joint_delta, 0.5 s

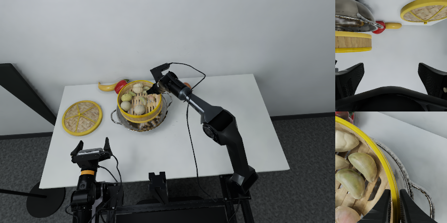R joints 38 126 -115 -10 53 17, 464 29 159, 48 23 -85, 43 -90 -1, 9. L joints 3 -2 -1 -2 18 -1, 183 303 191, 97 6 -22, -6 100 -1, 100. Camera -97 1 914, 49 -2 -87, -6 -100 -2

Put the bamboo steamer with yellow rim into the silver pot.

R501514632465357547491
